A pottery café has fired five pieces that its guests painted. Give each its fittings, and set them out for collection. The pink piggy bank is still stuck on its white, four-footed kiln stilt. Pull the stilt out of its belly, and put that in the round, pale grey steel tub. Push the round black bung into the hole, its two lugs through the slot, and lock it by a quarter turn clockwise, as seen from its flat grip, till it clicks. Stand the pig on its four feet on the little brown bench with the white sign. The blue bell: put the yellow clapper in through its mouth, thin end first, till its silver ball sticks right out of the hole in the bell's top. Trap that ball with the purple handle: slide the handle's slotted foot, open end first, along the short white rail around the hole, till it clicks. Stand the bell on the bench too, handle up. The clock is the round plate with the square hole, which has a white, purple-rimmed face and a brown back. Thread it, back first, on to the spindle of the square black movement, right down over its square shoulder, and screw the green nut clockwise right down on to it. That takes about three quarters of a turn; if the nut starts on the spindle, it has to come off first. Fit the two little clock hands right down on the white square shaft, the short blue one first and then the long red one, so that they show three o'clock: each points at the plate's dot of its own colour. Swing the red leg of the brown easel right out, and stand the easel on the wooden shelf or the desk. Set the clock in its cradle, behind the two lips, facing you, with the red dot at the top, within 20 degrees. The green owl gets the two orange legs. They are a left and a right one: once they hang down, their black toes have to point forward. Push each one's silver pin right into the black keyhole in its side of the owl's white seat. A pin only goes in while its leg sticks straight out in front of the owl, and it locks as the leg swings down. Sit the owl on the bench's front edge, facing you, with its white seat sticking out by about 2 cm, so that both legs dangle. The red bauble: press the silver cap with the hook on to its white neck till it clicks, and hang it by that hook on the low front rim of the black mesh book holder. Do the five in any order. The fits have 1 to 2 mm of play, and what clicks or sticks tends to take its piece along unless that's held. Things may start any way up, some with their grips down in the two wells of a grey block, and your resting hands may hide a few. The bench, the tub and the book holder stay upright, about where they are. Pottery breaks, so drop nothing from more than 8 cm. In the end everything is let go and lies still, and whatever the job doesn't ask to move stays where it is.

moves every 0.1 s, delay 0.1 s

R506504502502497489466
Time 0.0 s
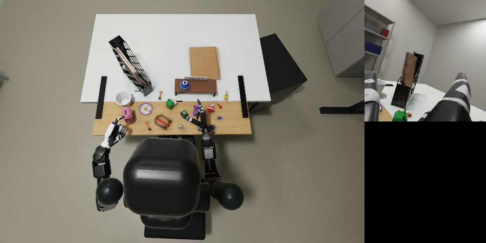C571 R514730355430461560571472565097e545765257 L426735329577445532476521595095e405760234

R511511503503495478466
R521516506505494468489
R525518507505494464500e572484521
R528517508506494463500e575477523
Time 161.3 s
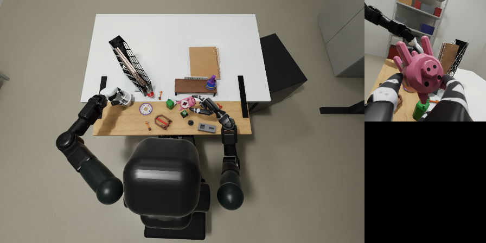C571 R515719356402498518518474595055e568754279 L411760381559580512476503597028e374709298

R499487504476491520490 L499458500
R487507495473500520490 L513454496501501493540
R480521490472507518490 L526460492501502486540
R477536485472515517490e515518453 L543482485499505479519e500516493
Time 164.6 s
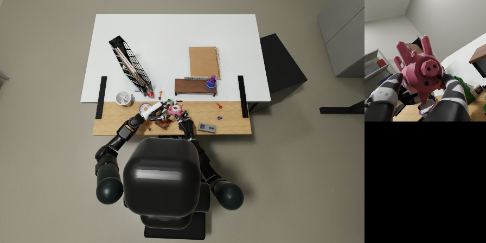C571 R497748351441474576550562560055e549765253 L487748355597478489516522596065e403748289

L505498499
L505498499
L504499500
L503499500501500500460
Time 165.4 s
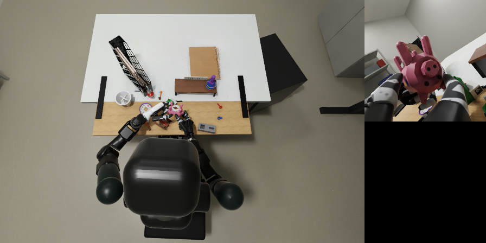C571 R497748351441474576550562560055e549765253 L489747354597477489516521596053e404749290

hold
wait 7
R500500500500500500537
R500500500500500500537
R500500500500500500525
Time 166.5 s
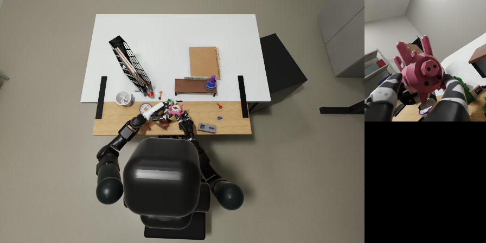C571 R497748351441474576550562560077e549765253 L489748354597478489516522596053e404749290

R500500500500500500506
hold
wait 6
R507480505501499499500 L483501501
R514459510502499499500 L466502501
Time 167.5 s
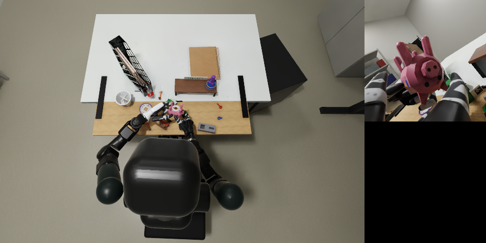C571 R497746351439475576549563560080e553765254 L489747354597477487517521596053e403748289

R518451490510490494500 L461502501
R513457465516479490500e578483518 L463504502
R518478460518475484460e599470518 L474502500
R527493468521476479460 L481501500
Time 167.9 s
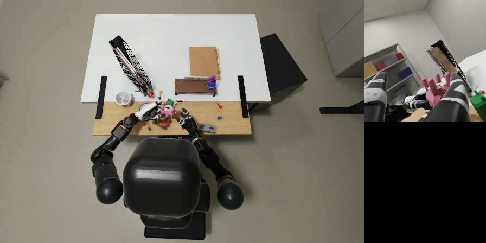C571 R498730342424468557537551577072e566761259 L477748355597478488517521596053e397746287

R529502480521477477472 L489501500
R525508485519477476489e570448525 L495501500
R524512492518478475500e556446530 L498500500
R523511497519477474500
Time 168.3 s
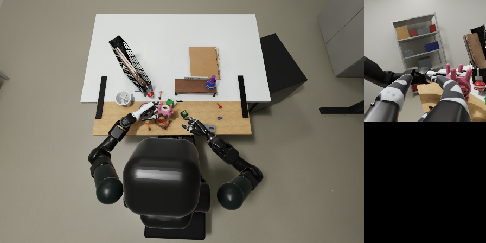C571 R504730330403481518514521597034e594746265 L474748355597478488516521596053e395746287

R522513504518478474500
R519515508518479473500 L498500500
R517517513517481472500
R515517516516482472500
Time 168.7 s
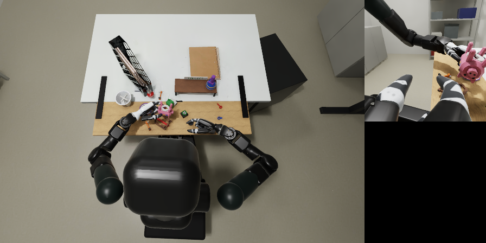C571 R510738327403517484484501599034e605730277 L474748355597478488517521596053e395746287

R512520520515484470500
R508523524514485469500
R506524528512489469500
R504526531512491469500
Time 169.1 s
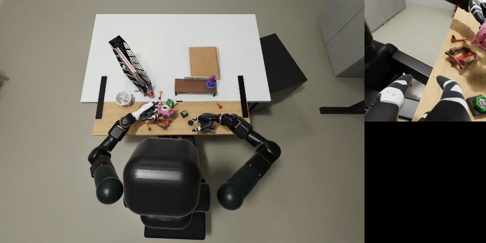C571 R516751332426559469461500592034e604718291 L474748355597478488517521596053e395746287

R500524529510494475500
R497522529508497480500
R496517522506499486500
R495512516504499492500
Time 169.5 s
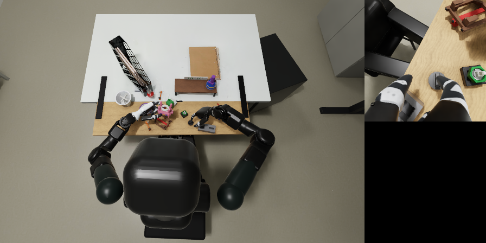C571 R519764342455585472456506590034e595711303 L474748355597478488517521596053e395746287

R497505509502499496500
R499502504
R499500502e498504499
Re499505498
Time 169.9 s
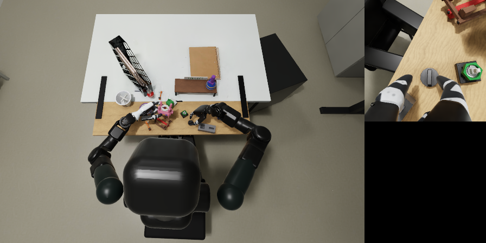C571 R518765345459587473455506589034e592711306 L474748355597478488517521596053e395746287

hold
R501503499
R501502500
hold
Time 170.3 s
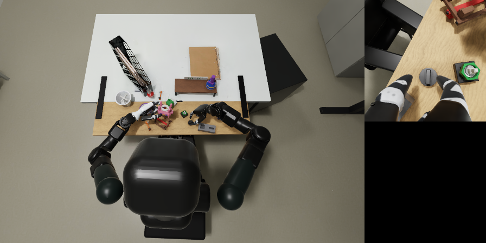C571 R518765345458587473455506589034e592711306 L474748355597478488517521596053e395746287

hold
hold
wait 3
R499506500500501500500
R498511499500502500500
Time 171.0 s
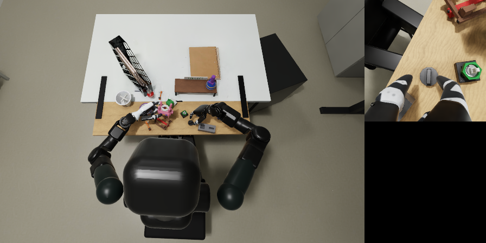C571 R518766345459587473455506589034e592712306 L474748355597478488517521596053e395746287

R497513498
R496511499500502501500
R497508499
R498507498
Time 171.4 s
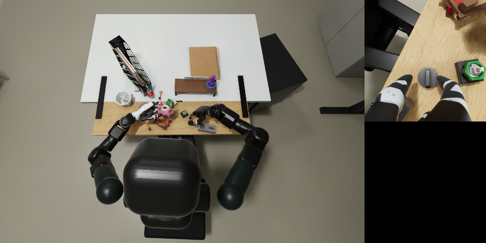C571 R517769345458587474457506590034e591714305 L474748355597478488517521596053e395746287

R498508499
R497508499
R497506499
R497505499
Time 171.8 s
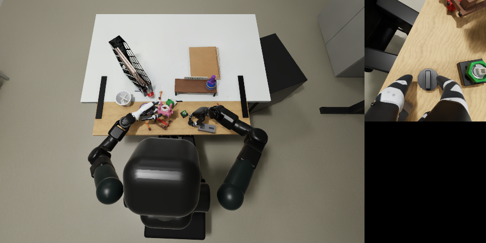C571 R516772344458587474458506590034e591716305 L474748355597478488517521596053e395746287

R499503500
R499502500
hold
hold
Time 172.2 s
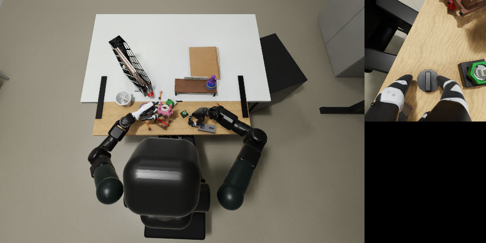C571 R516773344458587474458506591034e590717305 L474748355597478488517521596053e395746287

hold
R499500501501500500469
R500500500500500500469
hold
hold
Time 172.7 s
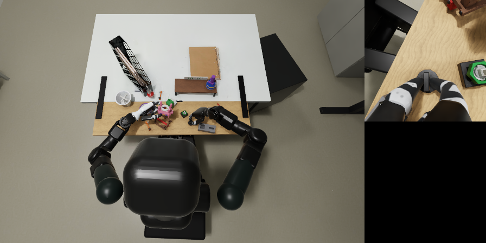C571 R516773344458587475458506591007e590717305 L474748355597478488517521596053e395745287

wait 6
L506499497507506507490
L511498494514512514490
R503479500501500501499 L512495495520515518490
R505459499 L511492496523517519490
R522453491504504507499 L508492497525517520490
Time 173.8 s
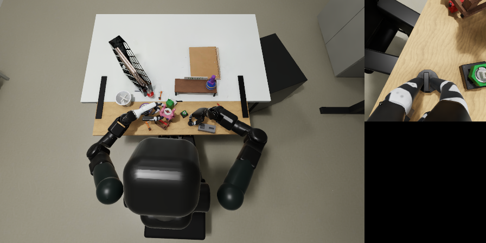C571 R516770343457586473458507590007e592716303 L477749352595500470530506595053e394741292

R540456485507509511499 L506492499526516520490
R556468474506514515499 L504493499526516519490
R560475468506516519499 L503493500527515519490
R555480466507519522499 L503492500528514519490
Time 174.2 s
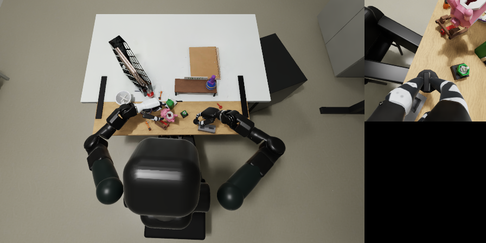C571 R527747337433574493472483594007e610711285 L479748350580542457554482582053e394731302

R549485464506520523499 L504492500528514518490
R536493465504519523499 L509491499529513517490
R524498468504519524499 L514491498529511516490
R505502473504518526499e498531444 L533488492525507511490
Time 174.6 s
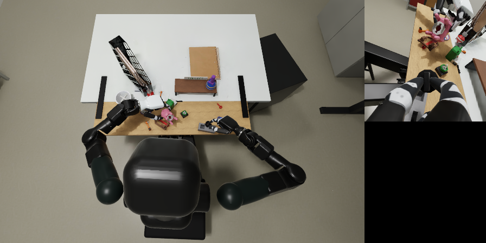C571 R540736328414544524507462592007e621713258 L481747350558576470573468561053e395725308

R491505476505517528499e484550452 L549487487520503507490e521495518
R474510482505517530499 L553489481509499501490e526502516
R463513488505517531499 L546492481501497497490
R450513496506515530499 L533494488498496496490
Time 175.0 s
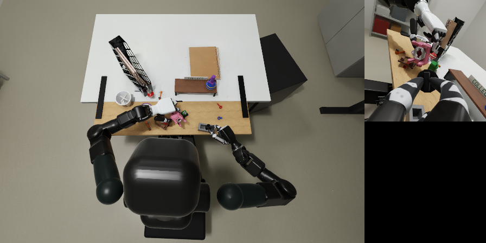C571 R534736324413507549542458581007e611732244 L496744345554582484573463558053e401725312

R443514503507514528499 L525495491497497496490
R448510511505510521499 L514497495499499497490
R455506516502505515499 L507498498
R470501516502502508499 L503499500
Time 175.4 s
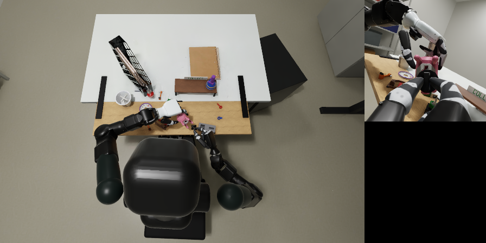C571 R516743327422482560562467571007e589754242 L502743343557580483570463561053e407728313

R481499516501501504499 L502499500
R491497509 L502499500
R496497504 L502499500
R499498501 L502499500
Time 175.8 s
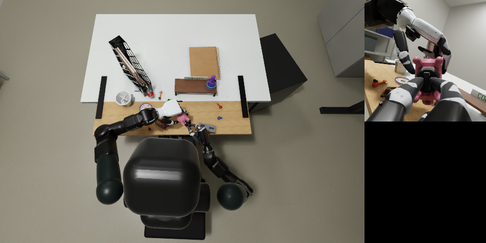C571 R512743331423479561564468570007e581758246 L502743343558580483570462561053e407728313

hold
hold
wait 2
R499498501502499501499
R498497501504498502499
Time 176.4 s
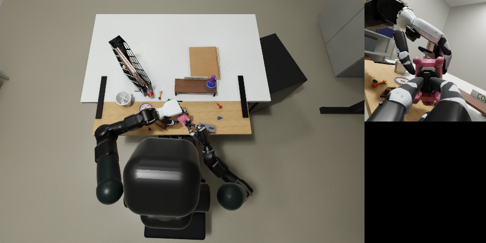C571 R512743331423479560564468570007e581758246 L502743343558580483570462560053e407728313

R499498501503499501499
hold
hold
hold
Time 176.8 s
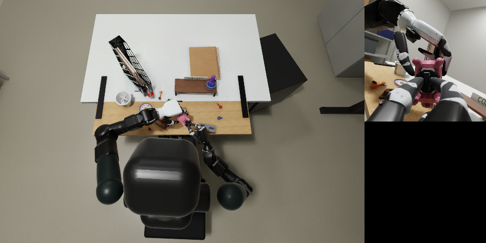C571 R512742331423477559563466570007e581758247 L502743343558580483570462560053e407728313

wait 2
R501499499497501498499
R502498499494502496499
R499498499496500498499
R496501500
R495503503
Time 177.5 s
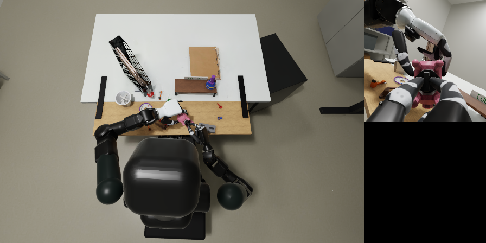C571 R511742332423481561563467570007e581758247 L502743343558580483570462561053e407728313

R494503504
R493503505
R500500500500500500499
R500500500 L502499497
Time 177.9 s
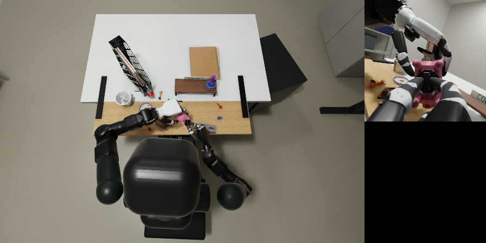C571 R511742333423481561564467570007e581758248 L502743344558580485569462562053e407728313

L502499497
L502499497
R502503499504498494499 L502499498
R503505499509496488499 L502499498
R504505501500499497499 L501499499
R504505502490503509499
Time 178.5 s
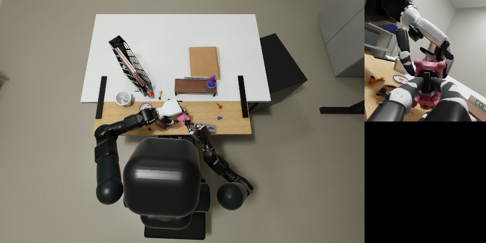C571 R511742332421482558560459569007e582758248 L502743344558580484569462561053e407728313

R502504502486506514499
R500503501486507515499
R499501500497502503499 L498502502
R498501500507497491499 L497502503
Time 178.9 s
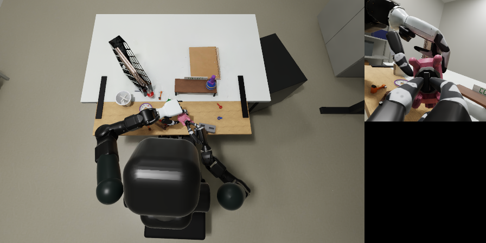C571 R511743333427479565568478570007e579759247 L503743343558580483570462560053e407728313

R498503502510495487499 L497501503
R500502503509495489499 L498501503
R500501503501499498499 L499500502
R501500504494503506499
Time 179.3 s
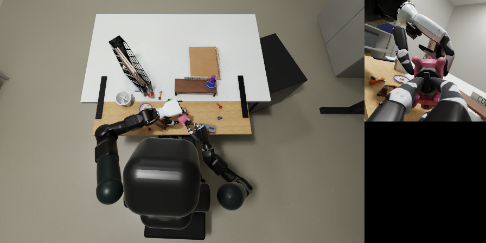C571 R510743333422482559561463570007e581758249 L503743343558580483570462560053e407728313

R500500502495503506499
R500501500498502503499
hold
hold
